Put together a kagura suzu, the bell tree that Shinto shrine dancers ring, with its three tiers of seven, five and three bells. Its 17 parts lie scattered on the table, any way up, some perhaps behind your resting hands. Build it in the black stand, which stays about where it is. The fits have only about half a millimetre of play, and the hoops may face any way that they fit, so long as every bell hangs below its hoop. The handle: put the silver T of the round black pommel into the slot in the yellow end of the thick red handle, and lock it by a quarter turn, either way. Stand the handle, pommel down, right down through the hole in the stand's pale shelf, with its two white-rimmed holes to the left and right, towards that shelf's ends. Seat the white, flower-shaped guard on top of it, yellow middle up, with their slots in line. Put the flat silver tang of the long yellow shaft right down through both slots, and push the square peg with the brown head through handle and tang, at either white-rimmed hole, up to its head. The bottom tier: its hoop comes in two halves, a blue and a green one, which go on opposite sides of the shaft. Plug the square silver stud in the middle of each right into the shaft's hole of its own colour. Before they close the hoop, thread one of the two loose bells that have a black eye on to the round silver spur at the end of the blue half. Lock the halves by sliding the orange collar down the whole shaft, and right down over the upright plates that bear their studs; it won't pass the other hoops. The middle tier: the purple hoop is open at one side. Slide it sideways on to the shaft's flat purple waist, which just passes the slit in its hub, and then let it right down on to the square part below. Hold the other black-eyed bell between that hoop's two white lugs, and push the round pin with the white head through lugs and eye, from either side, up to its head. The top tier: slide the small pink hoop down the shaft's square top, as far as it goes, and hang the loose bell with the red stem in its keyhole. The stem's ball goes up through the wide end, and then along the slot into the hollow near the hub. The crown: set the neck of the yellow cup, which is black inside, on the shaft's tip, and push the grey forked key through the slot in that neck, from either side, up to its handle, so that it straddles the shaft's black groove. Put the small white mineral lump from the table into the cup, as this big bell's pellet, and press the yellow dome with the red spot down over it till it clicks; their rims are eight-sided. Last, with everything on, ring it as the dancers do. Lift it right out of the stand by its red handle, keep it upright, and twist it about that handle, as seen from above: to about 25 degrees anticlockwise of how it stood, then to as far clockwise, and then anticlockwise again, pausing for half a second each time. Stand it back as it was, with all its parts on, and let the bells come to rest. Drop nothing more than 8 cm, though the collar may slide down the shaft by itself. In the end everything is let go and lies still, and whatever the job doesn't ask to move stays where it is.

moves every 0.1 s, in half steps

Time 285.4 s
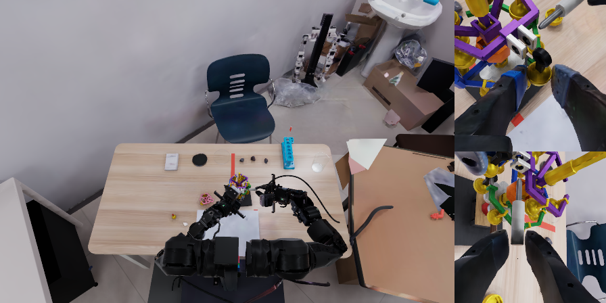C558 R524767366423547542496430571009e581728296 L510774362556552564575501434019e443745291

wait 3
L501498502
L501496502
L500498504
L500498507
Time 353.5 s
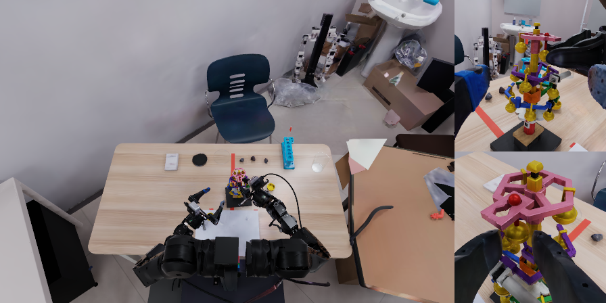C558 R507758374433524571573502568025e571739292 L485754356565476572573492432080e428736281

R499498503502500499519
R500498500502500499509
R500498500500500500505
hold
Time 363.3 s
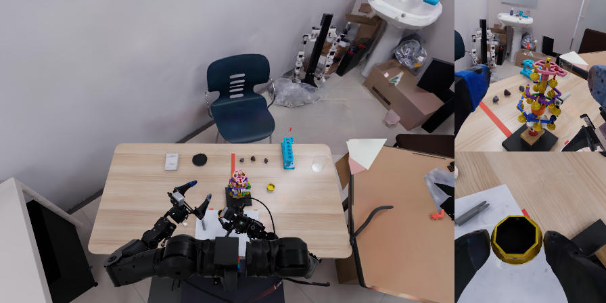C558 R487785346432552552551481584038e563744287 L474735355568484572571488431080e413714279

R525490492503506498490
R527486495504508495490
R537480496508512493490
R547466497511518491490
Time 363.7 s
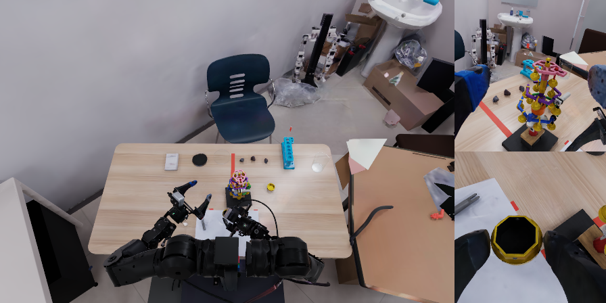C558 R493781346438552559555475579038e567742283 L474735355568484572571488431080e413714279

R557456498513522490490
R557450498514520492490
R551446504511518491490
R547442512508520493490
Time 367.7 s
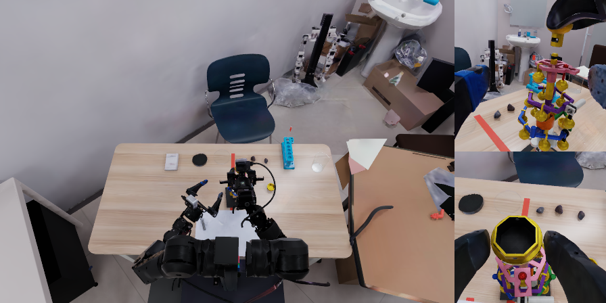C558 R507737379493549587600498509038e541746303 L484746362561470573575493434080e428736283

L512516516506496499500
L514516515508496498500
L517518513508496498500
L512514512506498499500
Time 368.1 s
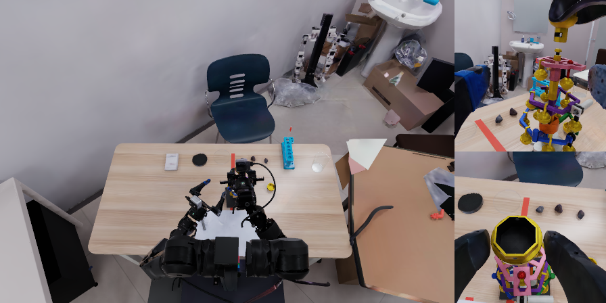C558 R507737379493549587600498509038e541746303 L486749364559466573576495436080e433739285

L509510511
L508508509503498498500
L510508508506498499500
L511510507
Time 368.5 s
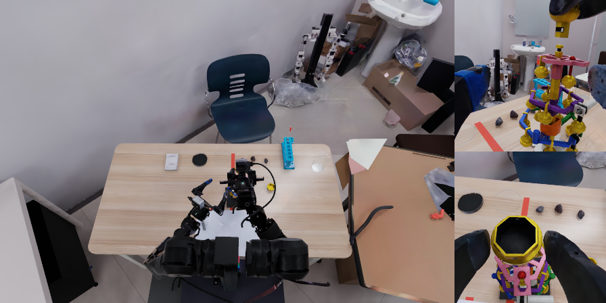C558 R507737379493550587600498509038e541746303 L488751366558464573577495437080e436741287

L508508509504498500500
L503504505
hold
hold
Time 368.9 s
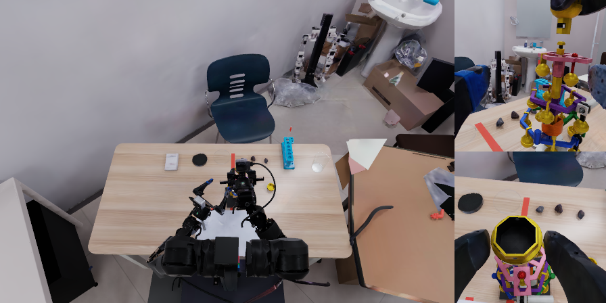C558 R507737379493549587600498509038e541746303 L489752367557463573578496437080e437742288

hold
hold
hold
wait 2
R501504502
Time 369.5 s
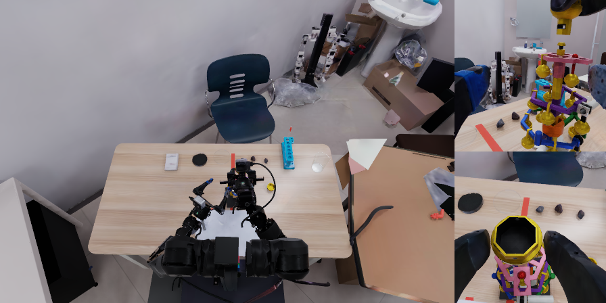C558 R507737379493549587600498509038e541746303 L489752367557462573578496437080e437742289

R503508501
R504510500498502501490
R505512501
R502510503
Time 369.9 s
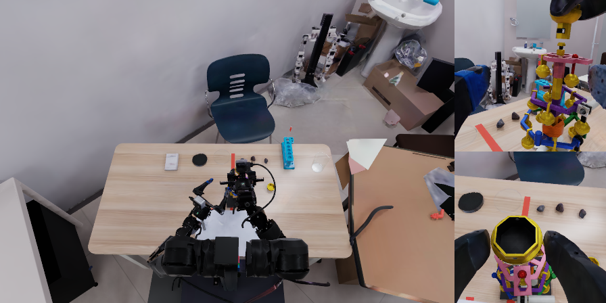C558 R507738379493550587600499509038e541746302 L489752367557462573578496437080e437742289

R501510502
R501512502
R501512502
R503508501
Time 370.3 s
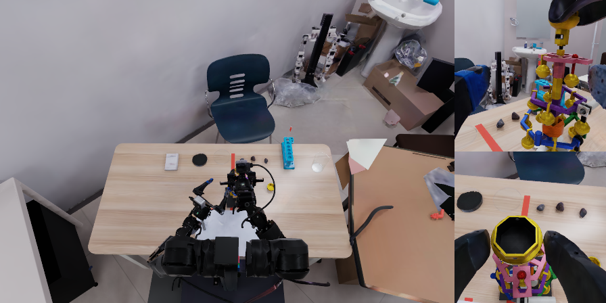C558 R507740379493550587600499509038e541746301 L489752367557462573578496437080e437742289

R503504501
hold
hold
R501506502
R501510502497500499490
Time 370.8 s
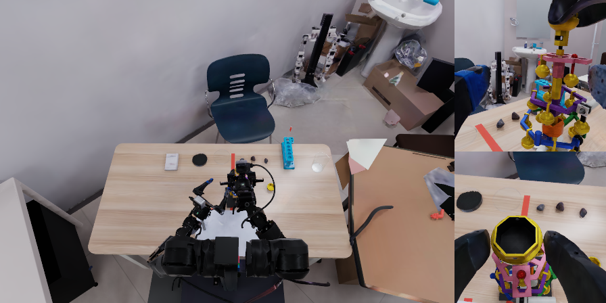C558 R507741379493550586600499509038e542747301 L489752367557462573578496437080e437742289

R501512502
R500512500
R500510500497500499490
R500512500
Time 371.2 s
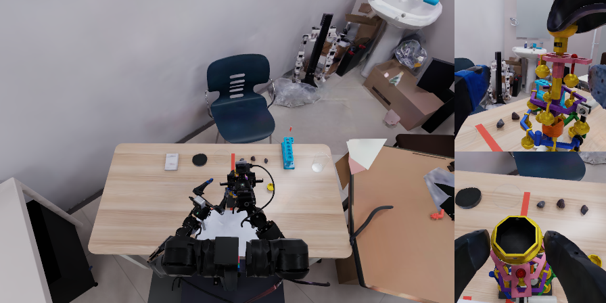C558 R507743379493551586600499509038e542747301 L489752367557462573578496437080e437742289

R500508500
R500506500
hold
hold
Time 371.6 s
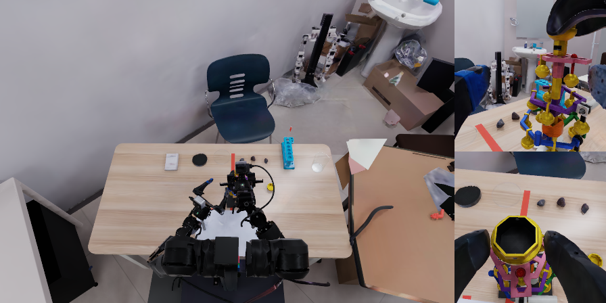C558 R507744379493551585600499509038e542747300 L489752367557462573578496437080e437742289

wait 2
R500500500500500500514
hold
R500500500500500500520
R500500500500500500510
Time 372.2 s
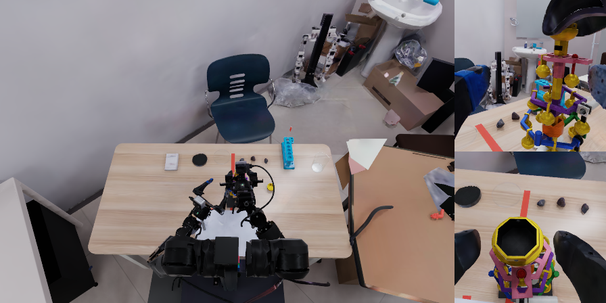C558 R507744379493551586600499509056e542747300 L489752367557462573578496437080e437742289

R500500500500500500505
hold
hold
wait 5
R501484478 L495512491485494502460
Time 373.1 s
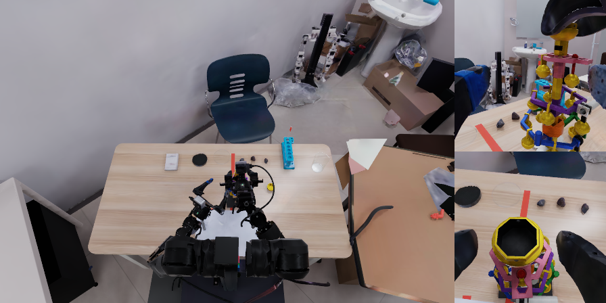C558 R507744379494552585600499508059e542747300 L489752367557464574578496438073e437742288

R504470456 L487526482469490507460
R509468460503498501521 L485532472463488508469
R512480474503498501521 L484530473463488508488
R538488475502500496513e517506471 L488522477468490505500
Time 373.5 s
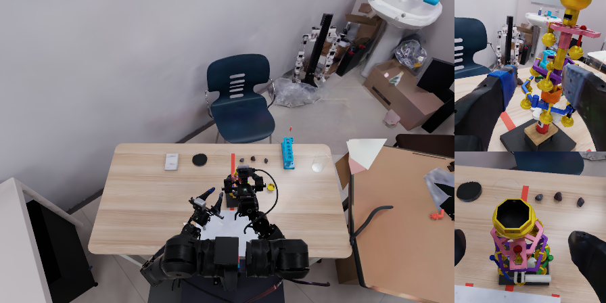C558 R509740372493552585600498509078e544747297 L486759363552486584583486447036e433739280

R559488469501498495500e530506461 L489520481473490505500
R566490470 L491516485477492504500
R543490481 L490522480473492505500
R520492490 L486528476466490506500
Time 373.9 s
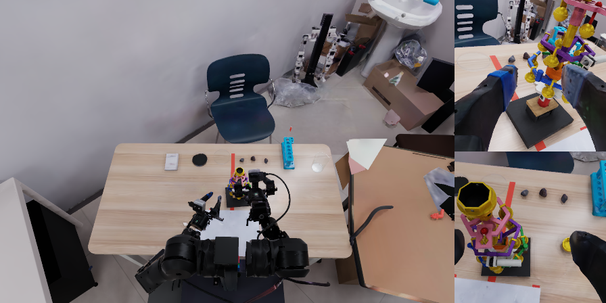C558 R519739368495552585600496509080e549748292 L484762360547501588587482454036e430737276

R509496495502498499500 L486528473463488508500
R510496497 L486526473463488508500
R535502500502500496500 L489526474465488507500
R560506503503498493500 L487528475465488507500e498492480
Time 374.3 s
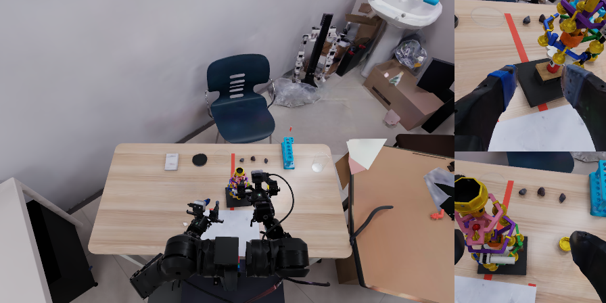C558 R523739368493552585599495511080e553747290 L481770355536530588593478470036e428734272

R576518515502500492500 L489524478471490506500
R573524524502502492500e530492473 L490518480474492504500
R570532528500502493500e520492479 L493518481476492503500
R546524519 L497510488485496502500
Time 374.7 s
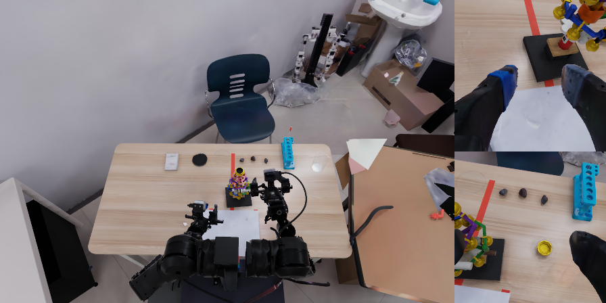C558 R535743372495551586599491511080e560745285 L479773352529546584595477480036e428733270

R547522523 L497510488485496502500
R547524535502500496500 L493514485479494503500
R564530541502502492500 L493516485477492504500
R540520525 L497508490485496502500
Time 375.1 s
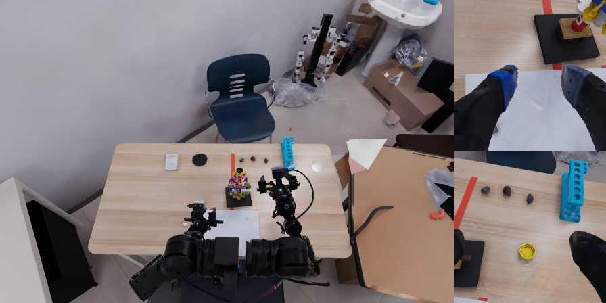C558 R545750377497551586599489511080e563744285 L477777349523558578597478487036e428733271

R539520526 L498506492487496501500e514508492
R540524539 L495512487481494504500e517512490
R556534546500500496500 L491514485479490503500
R536520530 L496510489485494502500
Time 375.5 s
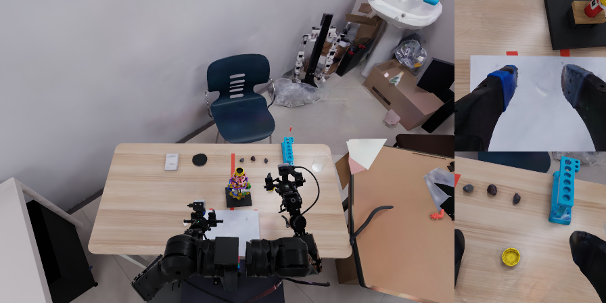C558 R552756384497551586599487511080e564743287 L475780347518568571598479494036e430735270

R517504513 L495514487481494504500
R500494504 L491522482471490506500e523518503
R498492504 L491526477465488507500e530524503
R499492503 L488526477464486505500
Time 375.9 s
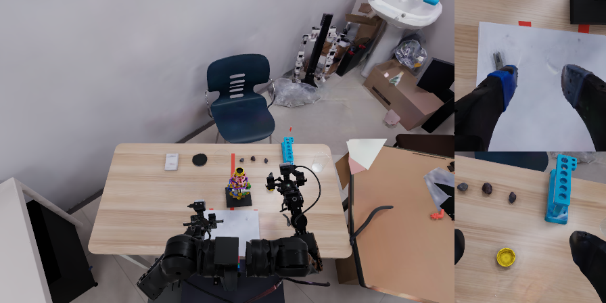C558 R553756384497552586599487511080e565743288 L473785343510582556599484506036e433738271

R499492503 L488526479466486506500
R499496503 L488526479467488508500
L490530476465488507500e540526513
L490532476464486505500
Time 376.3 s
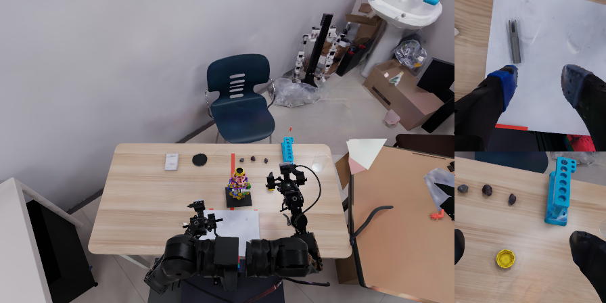C558 R553755385497551586598487511080e565743288 L471790338501594535598493517036e438742275

L488532479465486507500
L486528480467488508500
L490520487479492503500
L494514494489496502500
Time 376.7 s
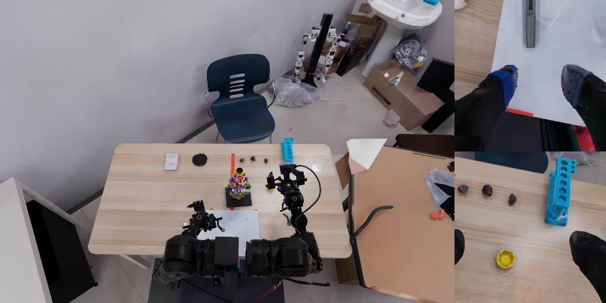C558 R553755385497551586598487511080e565743288 L469795335495598518597501524036e443745279

L498514497494498501500e533512489
L501516497e544514483
L502518492
L498520489
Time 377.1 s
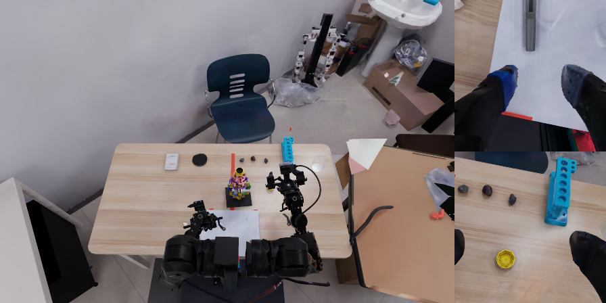C558 R553755385497551586598487511080e565743288 L469797336494598517597502525036e449747278

L495518496
L498518497e536506486
L500516496e539508484
L502512492
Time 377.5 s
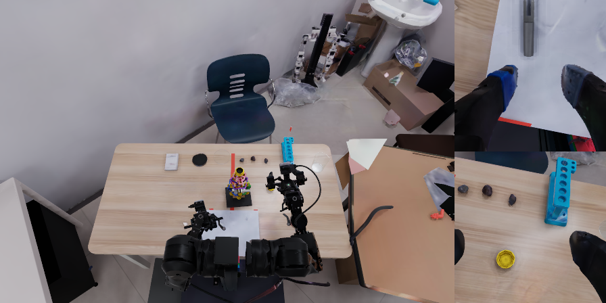C558 R553755385497551586598487511080e565743288 L470799336495598517597501525036e453748276

L498506492
L497504495
L497502495
L497502495
L497502495
L500502496
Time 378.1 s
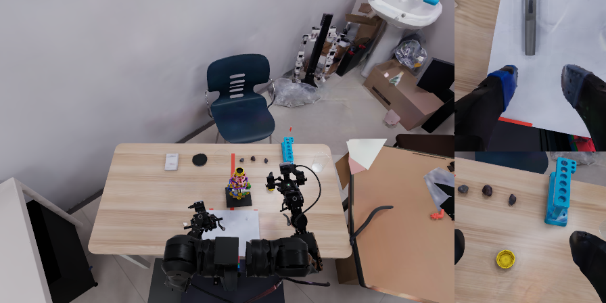C558 R553755385497551586598487511080e565743288 L469800336495599516597501525036e454748276

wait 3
L500502500
L498502501
L497504499
L498504501
L498514501e515502498
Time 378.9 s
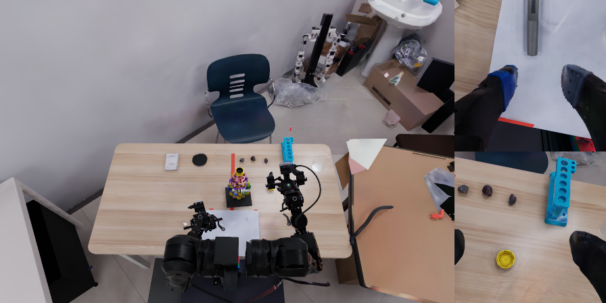C558 R553755385497551586598487511080e565743288 L468801336494598516597502525036e454748276

L497522502e515502498
L498530501
L495530503
L498526501
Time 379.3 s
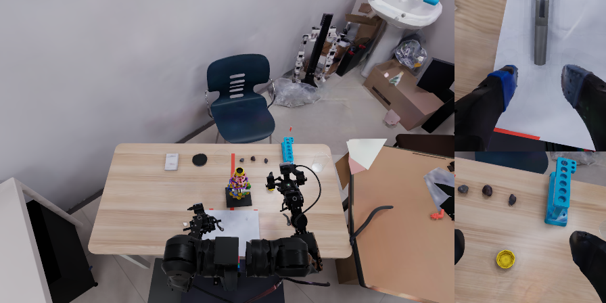C558 R553755385497551586598487511080e565743288 L467806336493599516597503525036e456748276

L499514503
L501512506
L502512508
L502514508
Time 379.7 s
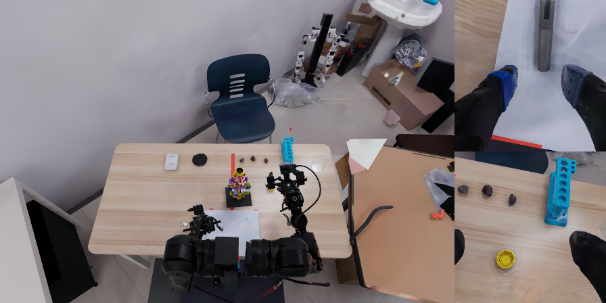C558 R553755385497551586598487511080e565743288 L467809336493599515597503525036e456748276

L502514508
L502512508
L502510508
L504504507501500497464
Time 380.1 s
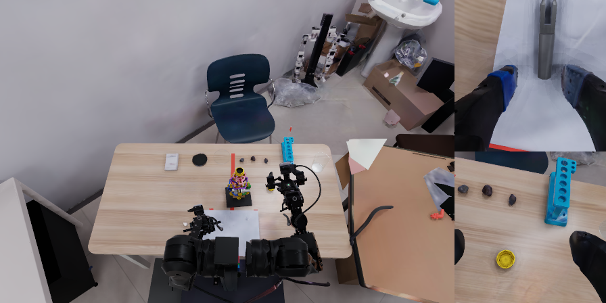C558 R553755385497551586598487511080e565743288 L467812336494599515597502525029e457748277

L504500507501500497464
L500500504502500499479
L500500504500500500491
L500500504500500500491
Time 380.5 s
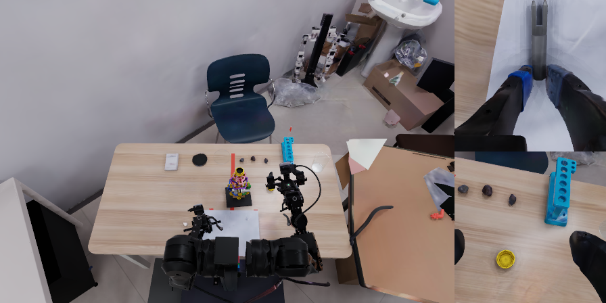C558 R553755385497551586598487511080e565743288 L467812337494599516597502525010e457748277

L501500502500500500491
hold
hold
R493500492509488492460 L499482498
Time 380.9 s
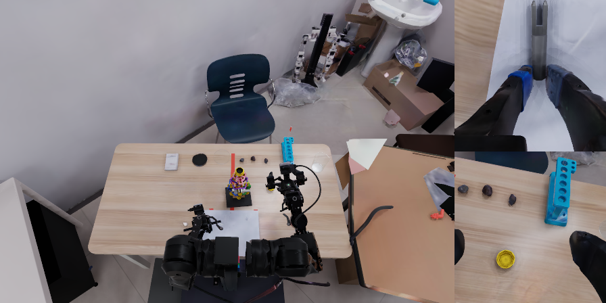C558 R553754385496549587598486513073e565743288 L467812337494599515597502525010e456748277

R487502487517476485460 L498466497
R487516478513470483468 L498454501
R486518476513470483487 L497454499
R487516478513470483500 L515454505505508497491
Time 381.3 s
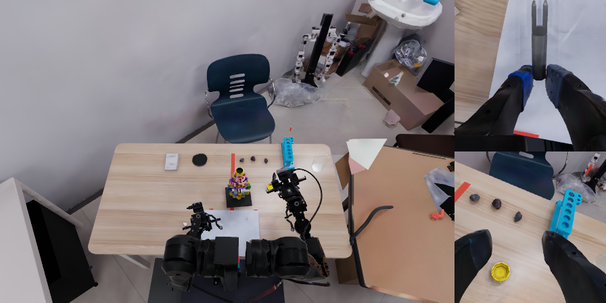C558 R549753383482537591592473529036e569741283 L467804337495599516597501525010e455748276

R487520475513470483500 L533456508509516492491
R488516477513470483500 L547458509511526487491
R487518478513470483500 L554456512512530486491
R488516479513470483500 L556454515514530485491
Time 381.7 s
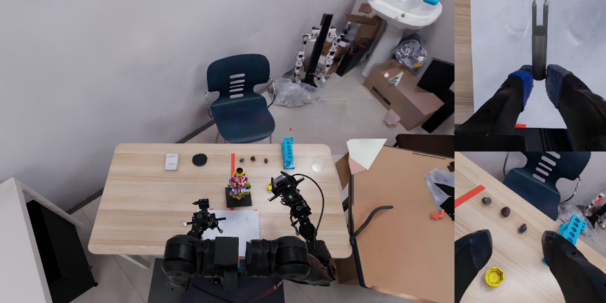C558 R546754379466528590580458543036e574737280 L476796339507597523599491508010e454748276

R488516479513470483500 L560452518514530485491
R489512481515472482500 L559452516514532485491e479498520
R488510484516472484500 L561452520517532485491e478498525
R488510484516470484500 L555454518515530486491
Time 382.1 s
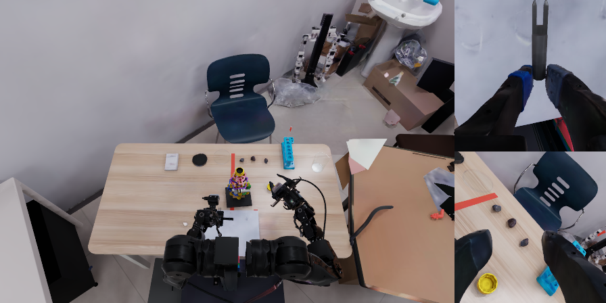C558 R542755375450521584564443552036e577734280 L487788341522594527597481486010e451747279

R490512483515470482500 L561454517516530484491
R488508484517470483500 L560454518517530485491
R488508484517470483500 L560454515516532484491
R489508486517472483500 L560452518516532484491e489498537
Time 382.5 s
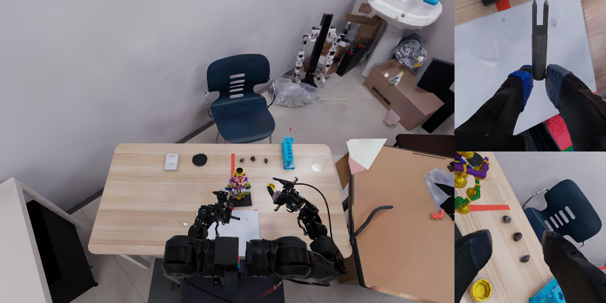C558 R539757371435518573544430557035e580732282 L499780343538588529589473464010e452748284

R490506487517472483500 L559454516516530484491e488496542
R488506488517472483500 L554458516515530486491
R490504487517472483500 L556460515515530486491
R490504487519470484500 L532476511509516492491
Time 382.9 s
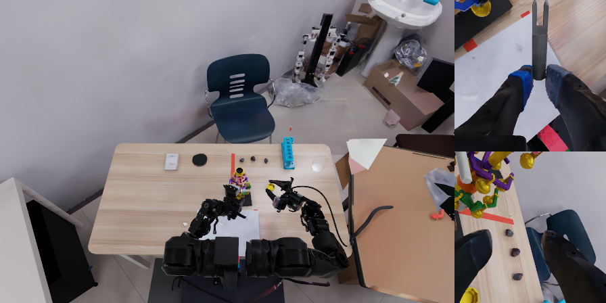C558 R535758367422518560523419554035e581730286 L509772346552581528578470445010e451747291

R490504487519470484500 L514490503502506496491
R488504488520472483500 Le482494513
R488502488520472483500 Le478492513
R487504487517472483500 L498500504
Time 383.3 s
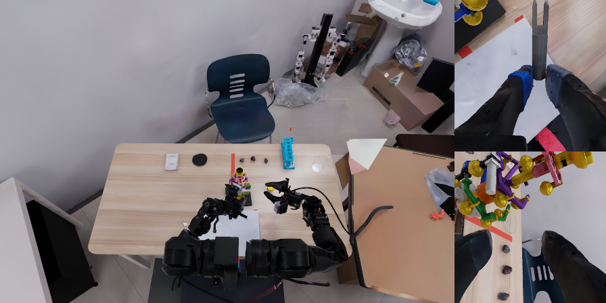C558 R532759364413520545503411546035e581729291 L510771346553580527576469443010e450747293

R488504488519470484500
R487504487520470483500
R487504489520472483500
R482502485520470486500 Le482494509
